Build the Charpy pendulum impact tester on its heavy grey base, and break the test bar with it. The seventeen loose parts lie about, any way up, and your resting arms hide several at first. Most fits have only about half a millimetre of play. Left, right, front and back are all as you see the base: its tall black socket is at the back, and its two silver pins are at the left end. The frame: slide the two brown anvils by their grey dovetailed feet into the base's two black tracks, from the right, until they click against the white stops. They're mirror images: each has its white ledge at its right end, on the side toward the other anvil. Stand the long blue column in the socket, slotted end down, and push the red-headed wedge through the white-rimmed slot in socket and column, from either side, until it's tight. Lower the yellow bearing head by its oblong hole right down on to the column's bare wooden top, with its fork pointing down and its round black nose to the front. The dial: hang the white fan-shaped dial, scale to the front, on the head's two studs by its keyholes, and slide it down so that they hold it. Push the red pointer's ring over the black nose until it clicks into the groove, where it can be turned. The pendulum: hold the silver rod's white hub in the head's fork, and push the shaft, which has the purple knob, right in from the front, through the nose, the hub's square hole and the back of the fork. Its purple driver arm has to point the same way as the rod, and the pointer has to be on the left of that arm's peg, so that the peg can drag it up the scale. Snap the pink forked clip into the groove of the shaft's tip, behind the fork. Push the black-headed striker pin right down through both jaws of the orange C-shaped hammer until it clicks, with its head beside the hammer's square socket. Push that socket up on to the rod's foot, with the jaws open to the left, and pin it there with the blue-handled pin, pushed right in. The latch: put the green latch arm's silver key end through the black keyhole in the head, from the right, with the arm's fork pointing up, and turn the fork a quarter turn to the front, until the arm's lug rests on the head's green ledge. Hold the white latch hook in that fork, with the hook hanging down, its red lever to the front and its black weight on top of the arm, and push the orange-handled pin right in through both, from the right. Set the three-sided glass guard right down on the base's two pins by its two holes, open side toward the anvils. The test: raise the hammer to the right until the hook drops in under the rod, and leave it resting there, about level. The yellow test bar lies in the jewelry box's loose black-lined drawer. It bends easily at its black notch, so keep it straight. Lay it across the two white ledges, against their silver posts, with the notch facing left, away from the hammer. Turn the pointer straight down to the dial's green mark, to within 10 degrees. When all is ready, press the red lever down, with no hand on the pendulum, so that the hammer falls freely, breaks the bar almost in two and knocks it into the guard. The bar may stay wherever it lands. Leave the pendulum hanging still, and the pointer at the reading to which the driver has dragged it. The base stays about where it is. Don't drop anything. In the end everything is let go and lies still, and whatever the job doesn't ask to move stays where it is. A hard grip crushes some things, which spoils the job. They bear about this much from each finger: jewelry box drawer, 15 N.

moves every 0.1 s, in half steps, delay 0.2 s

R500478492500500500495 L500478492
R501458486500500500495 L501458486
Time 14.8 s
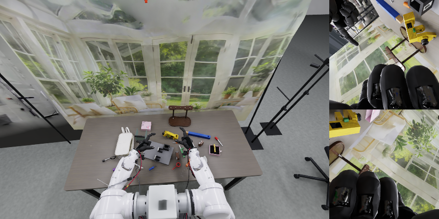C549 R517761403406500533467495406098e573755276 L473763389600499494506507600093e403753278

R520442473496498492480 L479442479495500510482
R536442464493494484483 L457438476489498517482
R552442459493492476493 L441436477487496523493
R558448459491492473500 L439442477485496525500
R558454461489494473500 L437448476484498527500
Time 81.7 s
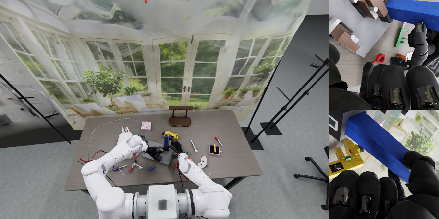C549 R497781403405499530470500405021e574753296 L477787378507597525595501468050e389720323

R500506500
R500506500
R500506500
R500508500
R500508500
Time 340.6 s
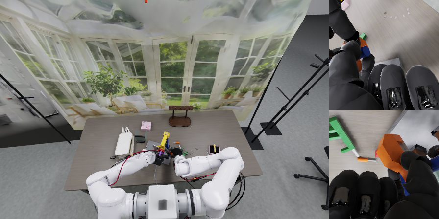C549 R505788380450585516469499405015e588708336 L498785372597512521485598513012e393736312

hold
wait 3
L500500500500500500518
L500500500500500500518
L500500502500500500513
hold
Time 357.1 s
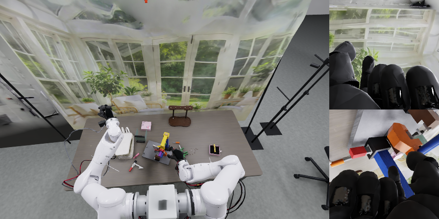C549 R500788382416547527470501405028e591719328 L380701422412540527502446584024e385728309

L613722452499474420500e613590486
L632730431491470417500e620584475
L647722412485468417500e620570465
L652696402480466423500e614556460
L644658404478470435500e600540462
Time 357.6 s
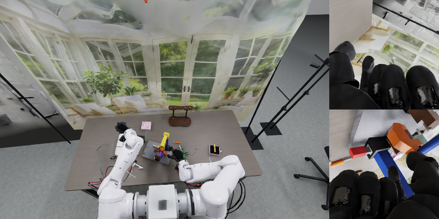C549 R500788382416547527470501405028e591719328 L406751411452587513450461577024e410749307

L619614421481478451500e578526466
L573566450488486469500e547514479
L529526478495494488500e519504491
L506506494
hold
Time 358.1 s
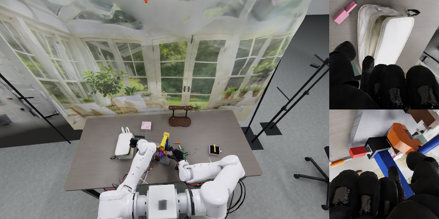C549 R500788382416547527470501405028e591719328 L433781393492599494426498568024e429757300

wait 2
L500520498500500498508
L498540498500500500508
L494552494498500500505e530510472
L494552494e536510470
L498536492
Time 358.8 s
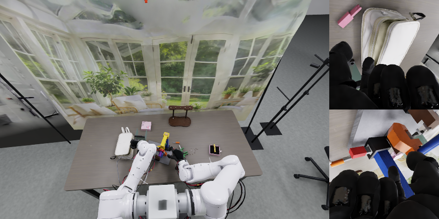C549 R500788382416547527470501405028e591719328 L434786392493600494426499567030e430758298

L496530494
L496528500
L496532496e523504485
L496520498e527502485
L500518496
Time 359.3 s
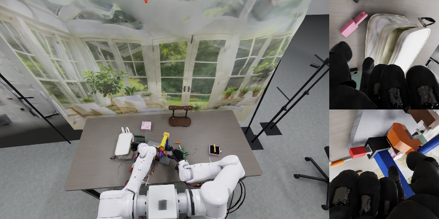C549 R500788382416547527470501405028e591719328 L433795392494600494426500567031e434759294

L498516498
L498516498
L498516498
L498516498
L498518498e512500493
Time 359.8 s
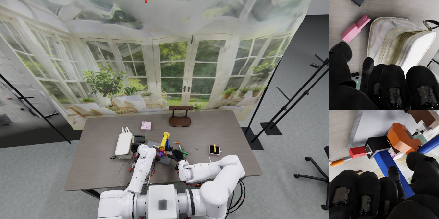C549 R500788382416547527470501405028e591719328 L433799391494600493426500567031e438759292

L498512500e514500495
L498506498
hold
hold
hold
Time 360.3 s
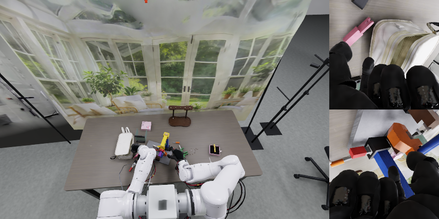C549 R500788382416547527470501405028e591719328 L433801391494600493426500567031e439759291

hold
L500506502
L500512500
L500516500
L500516498
L500514498
L500514498
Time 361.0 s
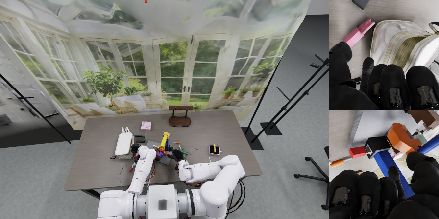C549 R500788382416547527470501405028e591719328 L433803391494600493426500567031e439759291

L500516500
L500518498
L500516498
L500512498
L500514500
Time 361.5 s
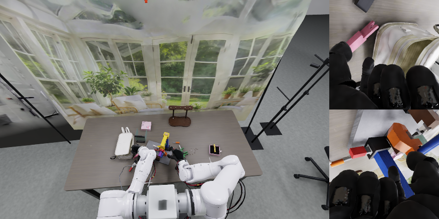C549 R500788382416547527470501405028e591719328 L432807391494600493426500567031e439759290

L500516500
L500516498
L500510500
L500512498
L500514498
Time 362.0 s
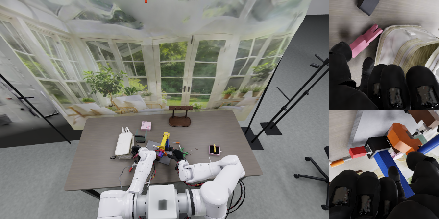C549 R500788382416547527470501405028e591719328 L432810391494600493426500567031e439759290

L500516498
L500512498
L502510498500500500488
L502508500500500500488
L502508498498500500495
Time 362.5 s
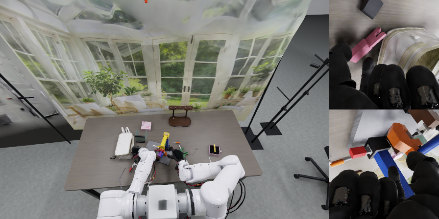C549 R500788382416547527470501405028e591719328 L432812391494600493426500567031e439759290

L502508500
L502504500
hold
hold
hold
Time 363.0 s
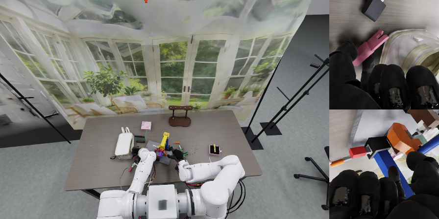C549 R500788382416547527470501405028e591719328 L432814390493599493426500567021e439759291

L502500502502500498479
L502500502502500498479
L500500500500500500493
L498500500500500500493
L498500500500500500493
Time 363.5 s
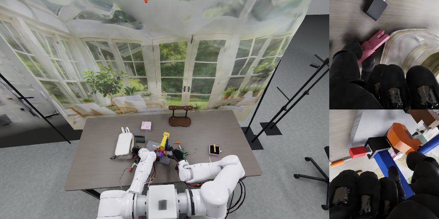C549 R500788382416547527470501405028e591718328 L432814391494600493426500567011e439759290

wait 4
R521500479
R542500460
R553504455
R546506461
R536504468
R523502481
R519502485
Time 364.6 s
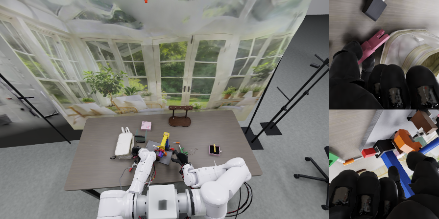C549 R508788374416547527470501405028e597716323 L432814391494600493426500567011e439759290

R517500485e517500477
R519502485e517502475
R517502487
R515502489
R513500489
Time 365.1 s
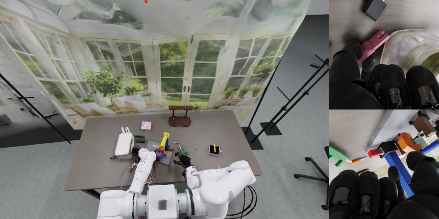C549 R512788370416547527470501405028e600715319 L432814391494600493426500567011e439759290

R515502487
R513502489
R508502492
R504500496
hold
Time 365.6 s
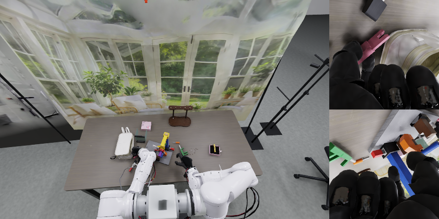C549 R515788368416547527470501405028e602714317 L432814391494600493426500567011e439759290

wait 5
L500478500
L500454500
L504430494498506502493
L509420486494512504493
L511416485490518507493
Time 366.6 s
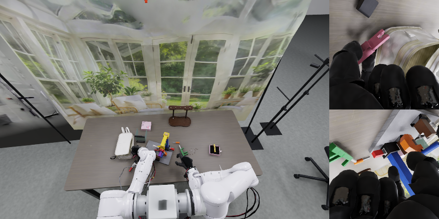C549 R515788367416547527470501405028e602714316 L432810390494600493426500567011e439759290

L509416486487522509493
L514420509487528509493
L516424529485532509493e512492537
L519434551485532511493e523486555
L520446565486528507493
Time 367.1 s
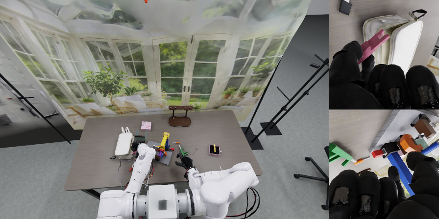C549 R515788367416547527470501405028e602714316 L434789388484597482441505581011e436759292

L512460573486524505493
L504466576488520505493
L501478554492512504493
L495478552492510504493e519474547
L489478561490512503493e519466557
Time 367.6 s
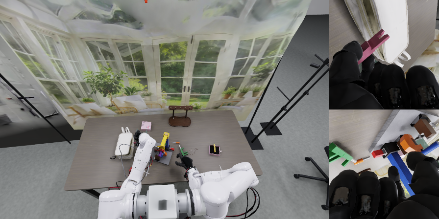C549 R515788367416547527470501405028e602714316 L437779402474593475460513591011e439754307

L489480551492508502493
L485474549492506500493
L485470555490506499493
L485470547494504502493
L516466539496508498493
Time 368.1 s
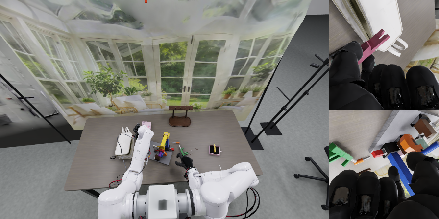C549 R515788367416547527470501405028e602714316 L435774416469590469468521592011e441746320

L542464538496514496493
L562462534502516494493
L569470522504514494493
L556484509502510496493
L556484507502512496493
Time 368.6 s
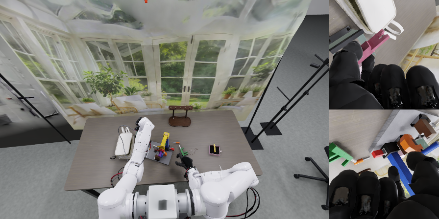C549 R515788367416547527470501405028e602714316 L440767425469590470476523594011e443738329

L564484508504514494493
L556484507504510496493
L556482507504510496493
L564482508504512494493
L556484507504510496493
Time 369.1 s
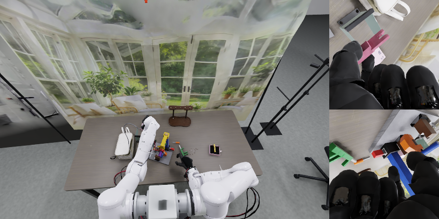C549 R515788367416547527470501405028e602714316 L455763427470592476487521597011e448736330

L554484505504510496493
L564482504504512496493
L556484501502512496493
L556482499502512496493e500490508
L562480497504512496493e500490508
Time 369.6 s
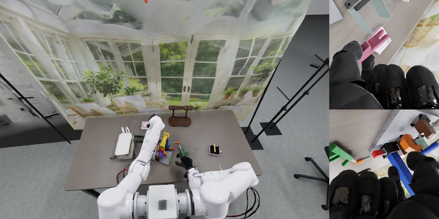C549 R515788367416547527470501405028e602714316 L468759428472594481496519598011e453735330

L548480499504510498493
L552482495504510498493
L562478494504512496493
L554480493504512496493
L552480493504512496493e498490508
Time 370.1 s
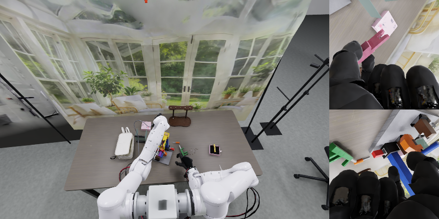C549 R515788367416547527470501405028e602714316 L480756427474595485506517598011e454733331

L561478491504512496493e497488512
L548478495504510500493
L551482491504510500493
L563482488504512498493
L555484489504510498493e502488508
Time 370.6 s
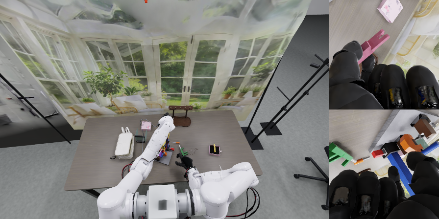C549 R515788367416547527470501405028e602714316 L495750425476597491517513598011e456730332

L551492481502512500493e496490508
L551498475504514504493
L545498479502510504493
L538514466502510506493
L533530454499510512493e494512494
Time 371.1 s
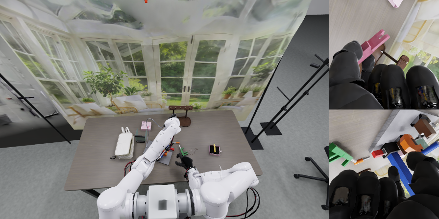C549 R515788367416547527470501405028e602714316 L509748421476597496527511596011e458729333

L528530460499508510493e488508499
L516528463499506512493
L515534453499508514493
L514532457499508510493
L515534455499508510493
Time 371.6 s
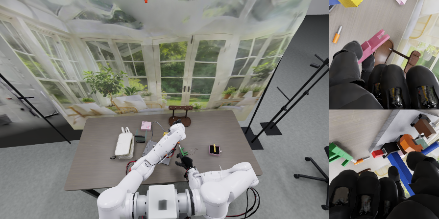C549 R515788367416547527470501405028e602714316 L515755411469595497533514594011e458731331

L511538449499506512493e487518489
L511532455499506510493e486512495
L503528454501506510493
L501532444504504508493
L503528452504504506493
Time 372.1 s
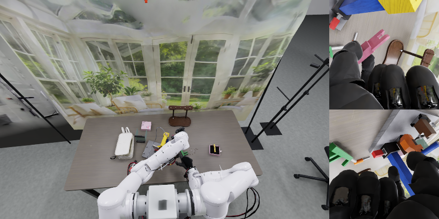C549 R515788367416547527470501405028e602714316 L518763400461592499537517591011e456736327

L493528452510500507493
L483528449516496507493
L487528451512500507493
L478520471514498505493
L469514486518494505493
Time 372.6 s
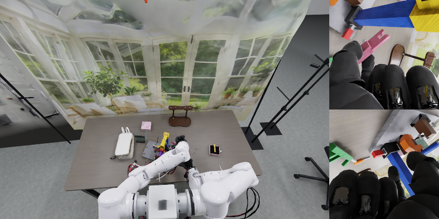C549 R515788367416547527470501405028e602714316 L517769389456590505536513593011e452743322

L467516488516494505493
L476510491512496503493
L480502497506498502493e496520470
L484494501e504518470
L488496499
